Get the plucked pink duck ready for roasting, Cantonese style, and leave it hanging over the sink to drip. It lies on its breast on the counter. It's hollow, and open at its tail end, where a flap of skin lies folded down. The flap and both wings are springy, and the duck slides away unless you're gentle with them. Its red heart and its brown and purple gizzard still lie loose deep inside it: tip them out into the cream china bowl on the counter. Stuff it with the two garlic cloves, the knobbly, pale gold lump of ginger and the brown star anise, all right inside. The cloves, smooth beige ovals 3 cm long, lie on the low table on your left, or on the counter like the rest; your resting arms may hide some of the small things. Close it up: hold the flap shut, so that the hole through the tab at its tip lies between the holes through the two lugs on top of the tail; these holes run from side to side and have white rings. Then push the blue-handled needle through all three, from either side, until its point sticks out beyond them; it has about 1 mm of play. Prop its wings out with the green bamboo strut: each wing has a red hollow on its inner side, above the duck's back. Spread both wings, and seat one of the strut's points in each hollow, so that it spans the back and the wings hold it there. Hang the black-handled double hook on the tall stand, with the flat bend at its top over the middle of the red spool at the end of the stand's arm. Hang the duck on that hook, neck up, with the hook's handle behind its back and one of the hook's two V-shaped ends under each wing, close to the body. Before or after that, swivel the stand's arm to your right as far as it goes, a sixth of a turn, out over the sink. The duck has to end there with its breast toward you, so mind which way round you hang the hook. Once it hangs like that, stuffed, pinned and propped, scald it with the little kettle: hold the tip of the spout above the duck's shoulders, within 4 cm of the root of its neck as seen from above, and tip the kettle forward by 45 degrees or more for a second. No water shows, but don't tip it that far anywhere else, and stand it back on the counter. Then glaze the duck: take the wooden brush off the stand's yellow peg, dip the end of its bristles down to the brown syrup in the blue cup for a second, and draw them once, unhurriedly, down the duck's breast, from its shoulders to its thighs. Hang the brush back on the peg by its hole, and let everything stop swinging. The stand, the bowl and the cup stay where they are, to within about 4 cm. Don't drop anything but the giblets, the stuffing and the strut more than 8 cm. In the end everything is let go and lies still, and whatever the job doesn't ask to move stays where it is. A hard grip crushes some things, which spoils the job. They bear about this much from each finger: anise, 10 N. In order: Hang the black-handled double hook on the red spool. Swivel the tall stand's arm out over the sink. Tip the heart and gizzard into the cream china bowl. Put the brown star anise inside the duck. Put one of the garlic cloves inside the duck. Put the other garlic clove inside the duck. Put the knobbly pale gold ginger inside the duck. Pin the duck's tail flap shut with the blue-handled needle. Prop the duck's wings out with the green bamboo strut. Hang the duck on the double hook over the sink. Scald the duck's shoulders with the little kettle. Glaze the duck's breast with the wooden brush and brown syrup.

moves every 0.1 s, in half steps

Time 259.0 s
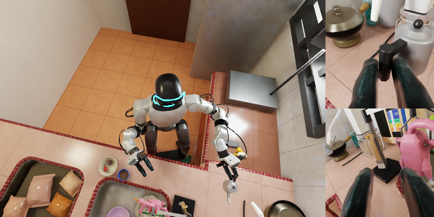C565 R485711261562508422425535443028e464733325 L588715257541529414410501457014e579711340

R579512485513492508500 L565518512492472499490
R581518474512494516500e521490469 L565524512492472499490
R576522463507496521500e513488468 L565528512494472499490
R579522459504492527500 L567530512494472499490
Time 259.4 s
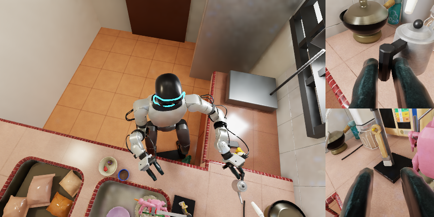C565 R498714256563518425424531443028e468731319 L600722260557528423419501441014e577715340

R571522456500492526500 L565528512494472497490
R564524449498496530500 L563532511492474497490
R563526447495498532500 L559534509492474497490
R556522450495498532500 L554528506492478497490
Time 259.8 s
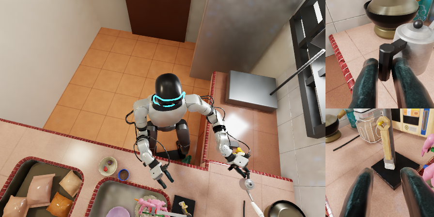C565 R509718248562528427422517440028e471728312 L612731262570528434431502428014e574718339

R554522449496502530500 L542532504492484497490
R553524445494504527500 L532540503492488497490
R546520448494506523500 L520536499492492499490
R542520448494518515500 L511540496492496497490
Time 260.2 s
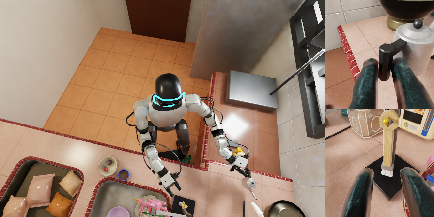C565 R518722239555536424418504443028e475723307 L617740264576527441438502422014e571721336

R537518441491530507500 L503548494494500497490
R525510457491524503500 L499544494494502497490
R509498477493512503500 L501530494494504497490
R501488490493504503500 L499516492492504497490
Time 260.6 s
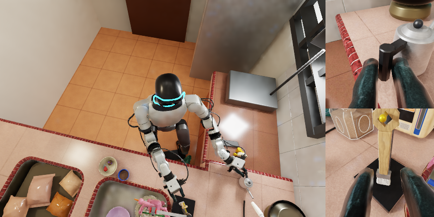C565 R521726233545536418412502453028e481722307 L618750264576527441439502421014e567723333

R505484495 L497512491492504497490
R507482497 L495500491494504497490
R507482497 L495498491
R504488499 L493496493498504500514
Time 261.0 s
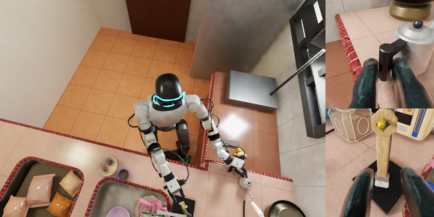C565 R521725233544535417412500453028e481721306 L618751264577525441438501421015e566724331

R504492501 L493496493498504500512
R504494501 L491496493498504502509
R504496501 L491496493
L493498495
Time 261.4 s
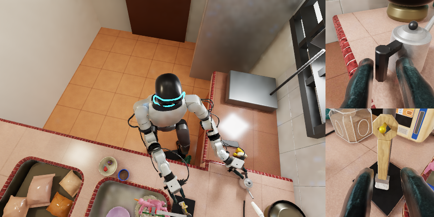C565 R521724232544534417412500453028e481721306 L618751263576524440438501422025e566724331

hold
hold
hold
L488496510
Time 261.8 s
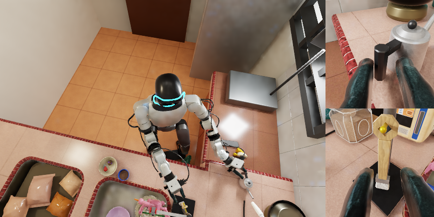C565 R521724232544534417412500453028e481721306 L617751263575525439437500422025e566724332

L477492521
L462480527
L456472524e497516550
L467474515e495512534
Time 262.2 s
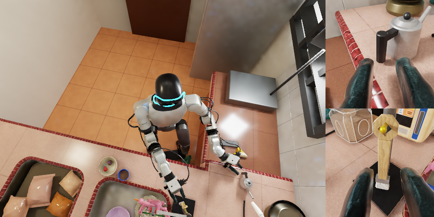C565 R521724232544534417412500453028e481721306 L611750268575526439437501423025e567726340

L478468513
L485468516
L485472518
L488476514
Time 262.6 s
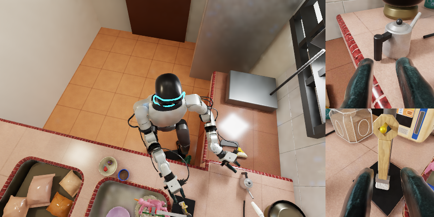C565 R521724232544534417412500453028e481721306 L607746271574525438436501423025e567727344

L492480513
L494482511
L496484512
L496484512
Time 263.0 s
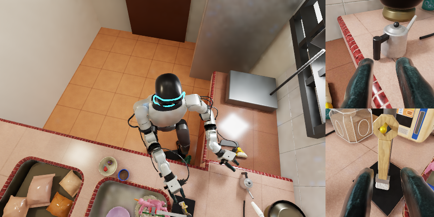C565 R521724232544534417412500453028e481721306 L604743272574525438436500423025e567727347

L496486514
L501488510
L505492507
L507494505
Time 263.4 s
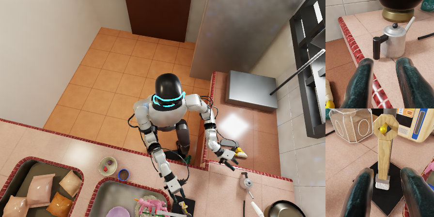C565 R521724232544534417412500453028e481721306 L603742273574525438436500423025e567726348

L507496505
L507496505
L507496505
L505496505
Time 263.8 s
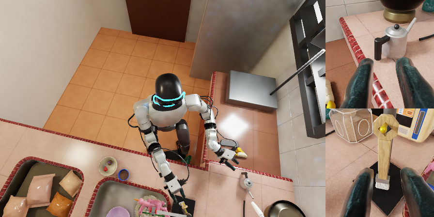C565 R521724232544534417412500453028e481721306 L604742273575525439437500423025e567726348

L504498503
hold
hold
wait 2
R509506483
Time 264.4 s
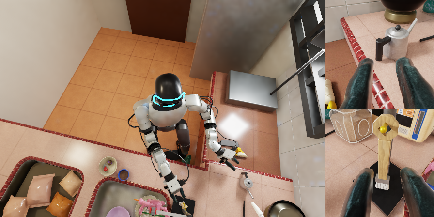C565 R521724232544534417412500453028e481721306 L604742273575525439437500422025e567726348

R519514468
R525520457
R521524455
R511520469
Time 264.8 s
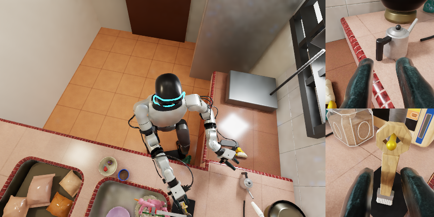C565 R526726226545534417412499452028e484716302 L604742273575525439437500422025e567726348

R502514486
R498506498502502498472
R498498498500502498472
R498496498500502498486
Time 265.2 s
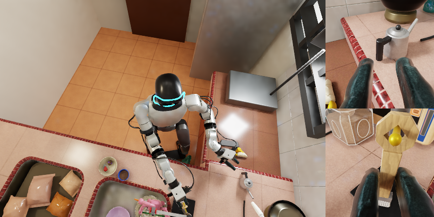C565 R527728225545534417412500453016e485715302 L604742273575525439437500422025e567726348

R498496500500500500486
R500498500500500500486
R500496500500502500490
R498492500500506500490
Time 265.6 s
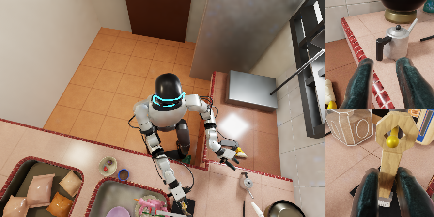C565 R526727225544534417411500454016e485715302 L604742273575525439437500422025e567726348

R497492508
R495494518
R494496523
R492500525
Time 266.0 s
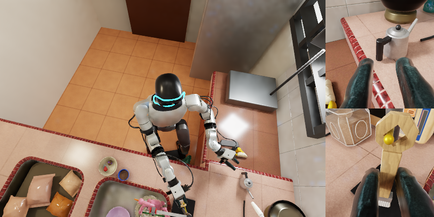C565 R525726227542534416410501455016e484718304 L604742273575525439437500422025e567726348

R485498536498496502490
R478500549498490502490
R467500562500484502490
R458496565500482502490
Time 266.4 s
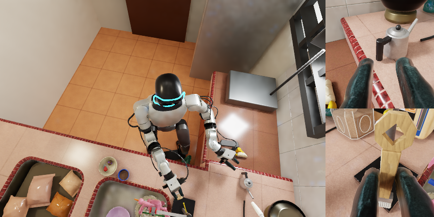C565 R520726235546534418413500451015e480724308 L604742273575525439437500422025e567726348

R455494568500482500490
R476496551500486498490
R464498539500496498490
R445502532502506498490
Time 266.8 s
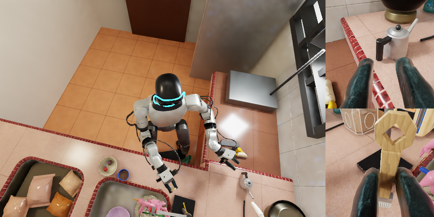C565 R513725243550533420415499447015e473728313 L604742273575525439437500422025e567726348

R426502533502510498490
R446500522502510498490
R443500518502514498490
R431504516504518499490
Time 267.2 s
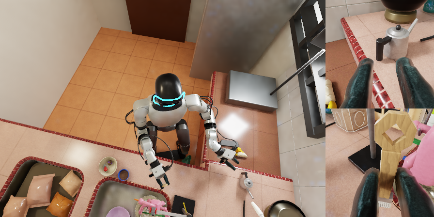C565 R504724247546532417413499451015e469730316 L604742273575525439437500422025e567726348

R414506518504524499490
R437504513502518498490
R437504513502518498490
R427506513504522501490
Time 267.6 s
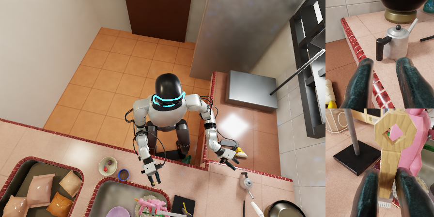C565 R491723249535532412407500463015e466732320 L604742273575525439437500422025e567726348

R412506517504526501490
R435508515504518501490
R433508514504518501490
R427508515504520501490
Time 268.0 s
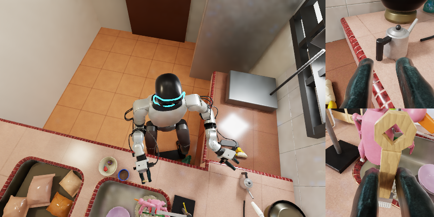C565 R479722251523532408403500475015e463732323 L604742273575525439437500422025e567726348

R412508519504524499490
R435510515504518499490
R435508515504518499490
R427508517506522501490
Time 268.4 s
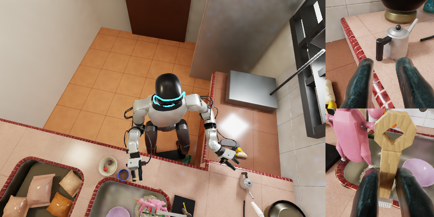C565 R467721253513531406401501487015e461733325 L604742273575525439437500422025e567726348

R412508521506526501490
R435512517506518501490
R433514516506518501490
R425514517504520501490
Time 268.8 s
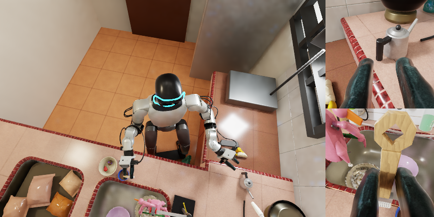C565 R455721255501532405400500499015e458732327 L604742273575525439437500422025e567726348

R412514519504526499490
R435512517504520499490
R458532512504512501490e485502536
R474550508506506501490e490506551
